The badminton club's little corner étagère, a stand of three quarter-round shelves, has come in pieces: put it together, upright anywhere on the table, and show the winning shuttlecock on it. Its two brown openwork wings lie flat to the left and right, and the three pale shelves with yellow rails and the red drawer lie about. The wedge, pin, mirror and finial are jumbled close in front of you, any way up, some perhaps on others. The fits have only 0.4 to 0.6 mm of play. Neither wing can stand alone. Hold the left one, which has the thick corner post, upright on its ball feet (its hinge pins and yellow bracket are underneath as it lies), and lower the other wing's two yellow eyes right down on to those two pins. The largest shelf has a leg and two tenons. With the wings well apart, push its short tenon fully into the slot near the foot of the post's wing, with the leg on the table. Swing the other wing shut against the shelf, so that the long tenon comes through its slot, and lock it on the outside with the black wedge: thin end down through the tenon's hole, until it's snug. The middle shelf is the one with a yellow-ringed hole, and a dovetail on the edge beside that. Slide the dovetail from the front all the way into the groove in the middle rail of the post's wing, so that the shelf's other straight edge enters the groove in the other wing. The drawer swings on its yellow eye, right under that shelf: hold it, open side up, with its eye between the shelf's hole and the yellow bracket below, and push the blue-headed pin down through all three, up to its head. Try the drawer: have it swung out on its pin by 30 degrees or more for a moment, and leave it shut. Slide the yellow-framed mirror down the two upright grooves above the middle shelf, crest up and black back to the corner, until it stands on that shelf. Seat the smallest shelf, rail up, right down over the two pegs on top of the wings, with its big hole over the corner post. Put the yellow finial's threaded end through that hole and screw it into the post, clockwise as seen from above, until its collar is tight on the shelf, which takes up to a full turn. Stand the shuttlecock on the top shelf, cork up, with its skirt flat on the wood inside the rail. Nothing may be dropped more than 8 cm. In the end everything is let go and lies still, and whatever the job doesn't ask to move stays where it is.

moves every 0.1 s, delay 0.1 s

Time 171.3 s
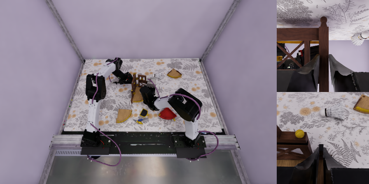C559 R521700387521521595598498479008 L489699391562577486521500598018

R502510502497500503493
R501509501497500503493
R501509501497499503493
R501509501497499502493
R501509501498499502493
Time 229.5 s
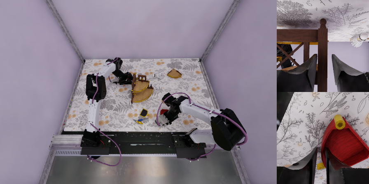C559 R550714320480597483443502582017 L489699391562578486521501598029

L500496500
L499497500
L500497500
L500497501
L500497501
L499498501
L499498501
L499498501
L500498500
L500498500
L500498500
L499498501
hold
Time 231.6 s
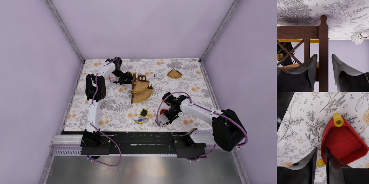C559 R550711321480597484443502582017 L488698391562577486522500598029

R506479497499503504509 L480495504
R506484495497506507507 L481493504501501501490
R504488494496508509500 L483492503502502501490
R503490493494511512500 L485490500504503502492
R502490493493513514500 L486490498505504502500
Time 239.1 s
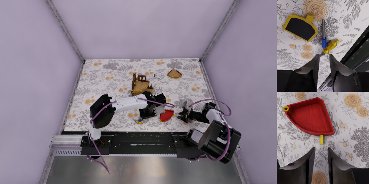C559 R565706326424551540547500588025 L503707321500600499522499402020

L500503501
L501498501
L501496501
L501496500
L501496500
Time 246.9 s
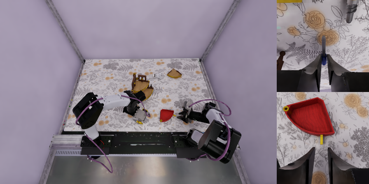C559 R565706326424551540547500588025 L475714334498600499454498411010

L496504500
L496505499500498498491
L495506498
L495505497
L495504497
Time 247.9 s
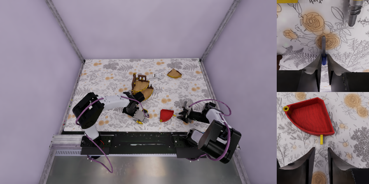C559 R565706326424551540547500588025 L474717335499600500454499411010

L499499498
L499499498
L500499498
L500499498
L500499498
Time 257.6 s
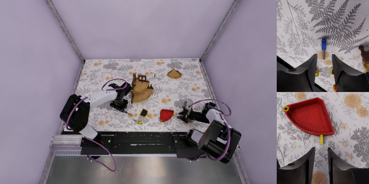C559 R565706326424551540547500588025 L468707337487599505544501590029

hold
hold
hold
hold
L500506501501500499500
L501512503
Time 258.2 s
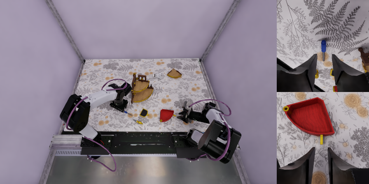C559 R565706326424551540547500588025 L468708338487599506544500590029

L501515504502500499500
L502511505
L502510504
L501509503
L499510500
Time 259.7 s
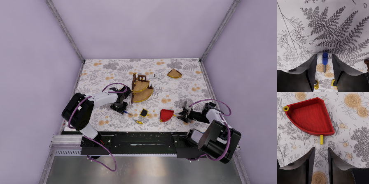C559 R565706326424551540547500588025 L467716338487599507544499590029

L500501500499501500471
L501500500499501500480
L500500499499501500491
L500500499499500500491
L500500499499500500491
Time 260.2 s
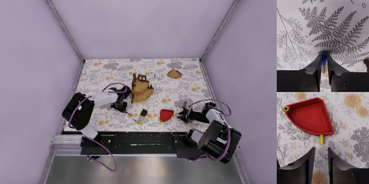C559 R565706326424551540547500588025 L467716338487599508544499590010

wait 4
L499494498499500501491
L497488497
L497480497500502502491
L499472500502504501491
L503460506509510500491
L504452509515515500491
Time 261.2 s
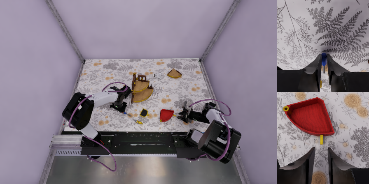C559 R565706326424551540547500588025 L466713336484599504546504589010

L504444509519520500491
L505441509521523500491
L505441509521524500491
L504442509521524501491
L505443510522523502491
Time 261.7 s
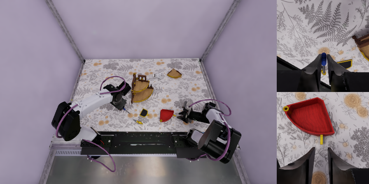C559 R565706326424551540547500588025 L466695339489596527566487574010

L506444511524523502491
L508448514526521503491
L509451517528519504491
L512455522530516506491
L516458526532514506491
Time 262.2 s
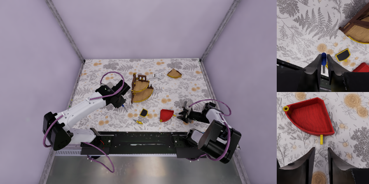C559 R565706326424551540547500588025 L467682341492587549583479551010

L519460529533512505491
L521460530534511504491
L522461529535510504491
L522463527535509504491
L522466525535509504491
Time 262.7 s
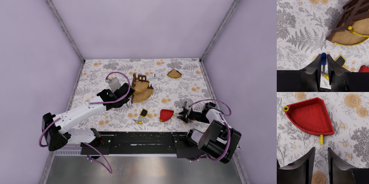C559 R565706326424551540547500588025 L474674348494568573593477529010

L523465524535508504491
L524463524535508503491
L525459523535508502491
L524458522535507501491
L523456519535507501491
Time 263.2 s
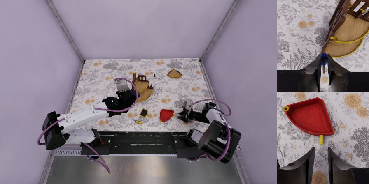C559 R565706326424551540547500588025 L480671354499542591598485508010

L520455516534506500491
L517455512533505500491
L513458510530504499491
L511463507527504499491
L509467506523503498491
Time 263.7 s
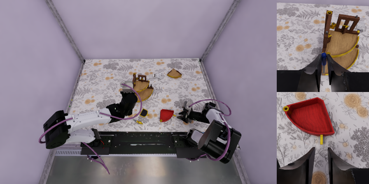C559 R565706326424551540547500588025 L485666359505514599600497496010

L508469504520503496491
L507470503517503495491
L506472501515504494491
L506475501514504494491
L507479501513505494491
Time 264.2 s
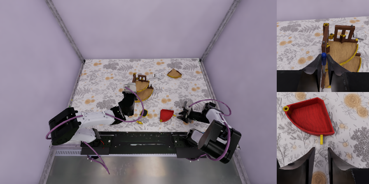C559 R565706326424551540547500588025 L486663361506500600600504494010

L508484504510505494491
L508486506508505493491
L507486507506504492491
L505484505506504492491
L506484504506504492491
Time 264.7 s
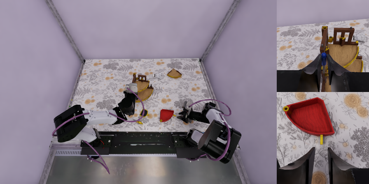C559 R565706326424551540547500588025 L487665364507496600600507493010

L507483505506504491491
L506484507505503491491
L506486508505503492491
L506484507505503492491
L506481505505503491491
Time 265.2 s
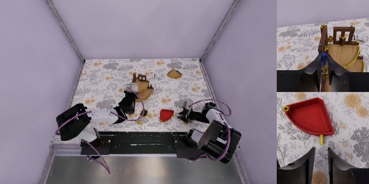C559 R565706326424551540547500588025 L488667366508496600599507492010

L505479502505502491491
L505480502505502491491
L505480501505502491491
L505480501505502491491
L505480501505502491491
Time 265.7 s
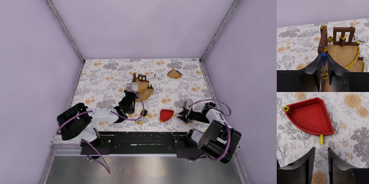C559 R565706326424551540547500588025 L488666367508496600599506492010

L504482501504502492491
L503487500503502494491
L502492499502501496491
L501494499
L500496499
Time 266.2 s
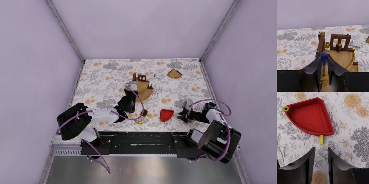C559 R565706326424551540547500588025 L489662367509491599600501491010

L500498499
L500499499
hold
hold
hold
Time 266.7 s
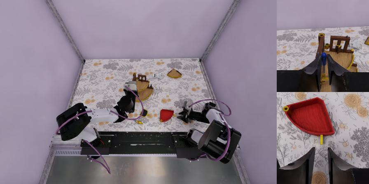C559 R565706326424551540547500588025 L489661367509491599600499491010

R497506505
R495510508501501500500
R493513511
R495511508
R496509507
R496508505
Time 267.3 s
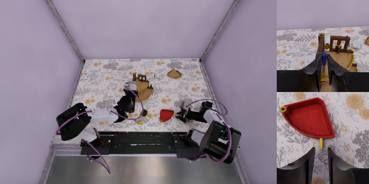C559 R563709329424551540546499589025 L489661367509491599600499491010

R493509501499501502500
R493507501
R494506501
R494507500499500501500
R494507499
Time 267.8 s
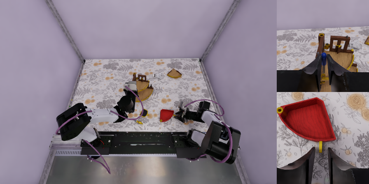C559 R560712328423551539546500589025 L489661367509491599600499491010

R497504500
R498503500
R499502500
R499502499
R499503499
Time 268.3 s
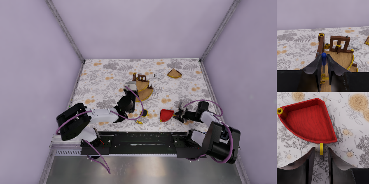C559 R560712329423551539546500589025 L489661367509491599600499491010

R499503498
R499502498
hold
hold
hold
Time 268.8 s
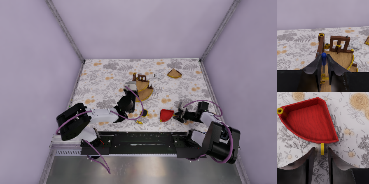C559 R560713328423551539546501589025 L489661367509491599600499491010

hold
R500500500500500500475
R500500500500500500475
R500500500500500500483
R500500500500500500495
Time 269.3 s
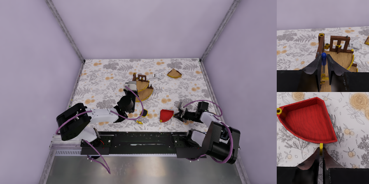C559 R560713329423551539546501589006 L489661367509491599600499491010

R500500500500500500495
R500500500500500500495
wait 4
R499495498498500501495
R498490495497500501495
R499484497496502500495
R501478502496504499495
R502476511495510495495
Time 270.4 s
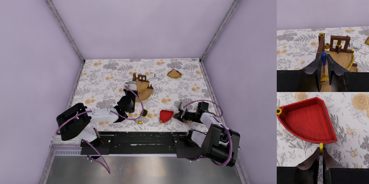C559 R559711327423551539547503588006 L489662367509491599600500491010

R503478518493515492495
R502481519493518491495
R505482523494520490495
R507482526496521490495
R507480528498521490495
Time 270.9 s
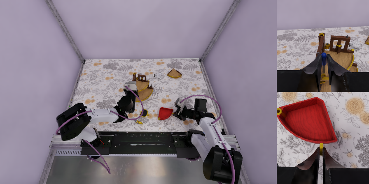C559 R556705330433561543556504583006 L489662367509491599600500491010

R503470535501524488495
R499459541504528487495
R494449548507531487495
R493445552509535488495
R489453552511536494495
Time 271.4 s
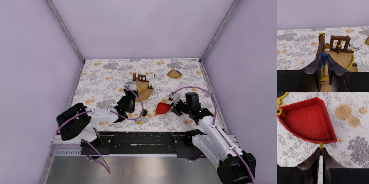C559 R550694337451570552570496572006 L489662367509491599600500491010

R485462549512536499495
R489471541513530502495
R485474536516527508495
R479473536519524514495
R475478531519520515495
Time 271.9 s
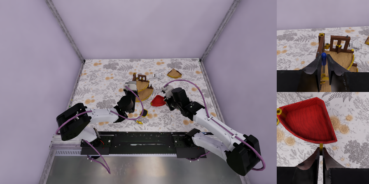C559 R544692344467571563584492554006 L489662367509491599600500491010

R477487526517518515495
R484492522515516513495
R487491521514515512495
R488487521514514511495
R488485521514513511495
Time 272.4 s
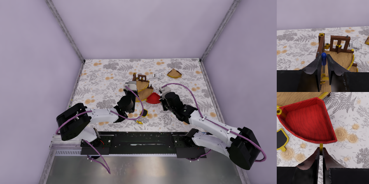C559 R535694346468560573591497542006 L489662367509491599600500491010

R488486522512511509495
R489486522510509507495
R490486522509508505495
R493484519509507505495
R492480519509506505495
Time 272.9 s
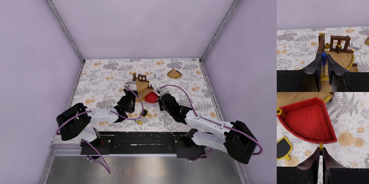C559 R531697348469558575592499538006 L489662367509491599600500491010

R491478520509506505495
R490480521509506504495
R488479522509505504495
R489475522510505505495
R490472522510505505495
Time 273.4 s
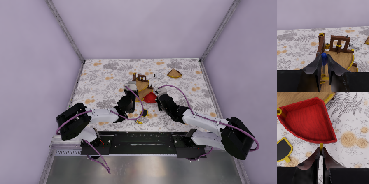C559 R530699349470559575592499538006 L489662367509491599600500491010

R492472520510505505495
R493473519510505505495
R495475518510505505495
R496476518509506505495
R495477517509505504495
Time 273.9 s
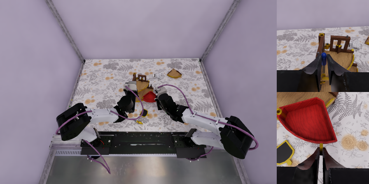C559 R529696351470556577593499537006 L489662367509491599600500491010

R496482513507504503495
R499491507504502502495
hold
R501503498
R502504498
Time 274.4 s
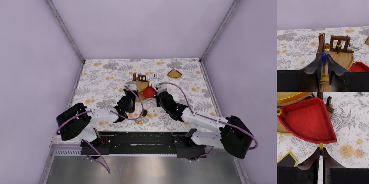C559 R527691355471549582594500533006 L489662367509491599600500491010

R502505498
R502504497
R502505497
R502504498
R502504497
R502504497
R502504497
R502504498
R501503498
R500502499
R500501499
